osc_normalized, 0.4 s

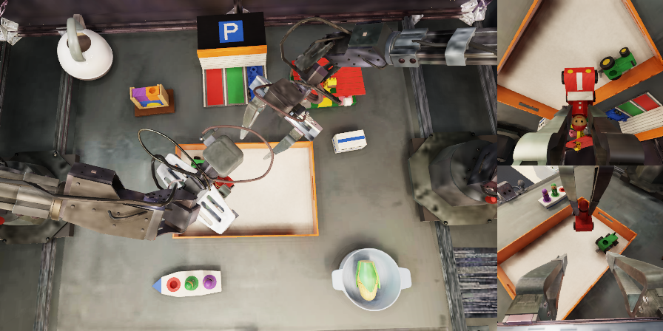R 66 -29 133, -58 63 -52, 70 71 7, 55. L -6 46 124, 33 -34 -88, 73 69 1, 17. Camera -108 -17 725, 22 1 -98, -4 -100 -2

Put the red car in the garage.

[-0.044, 0.113, 0.013, -0.013, 0.037, -0.008, -0.78, -0.006, 0.094, 0.024, 0.001, -0.008, 0.029, 0.90]
